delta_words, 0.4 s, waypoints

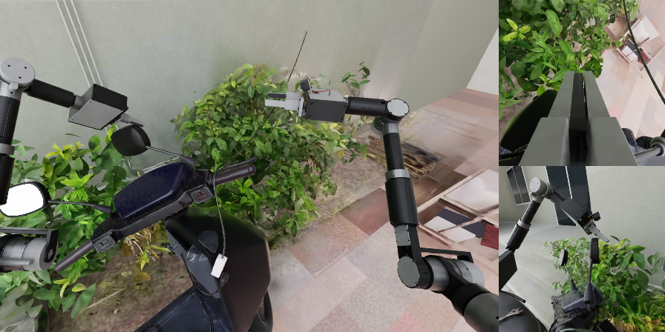R 56 208 576, -99 -4 16, 15 14 98, 81. L -343 323 680, 60 60 53, 80 -53 -29, 0. Base. Camera 1518, 0 58 81, 100 0 0

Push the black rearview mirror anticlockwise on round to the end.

R right 1 down 1 tipaway 0 open 1 L left 11 down 1 near 20 B500500501
